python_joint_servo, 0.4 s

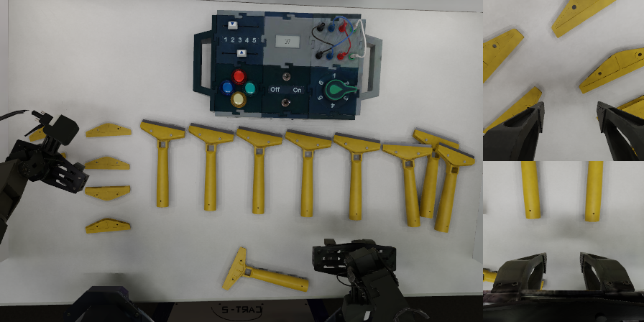R joints 21 -8 58 -1 42 -157, 192 -214 113, -1 0 -100, -2 -100 0, 44. L joints 15 25 26 0 39 42, 355 383 53, -1 0 -100, -50 -87 1, 50. Camera 431 -9 875, -8 1 -100, 0 -100 -1
right.servo_j([0.364, -0.148, 1.010, -0.021, 0.725, -2.736])
right.gripper.move(0.044)
left.servo_j([0.260, 0.436, 0.455, 0.003, 0.684, 0.741])
left.gripper.move(0.050)

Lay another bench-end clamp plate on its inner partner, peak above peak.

left.servo_j([0.329, 0.550, 0.227, -0.003, 0.781, 1.113])
left.gripper.move(0.051)
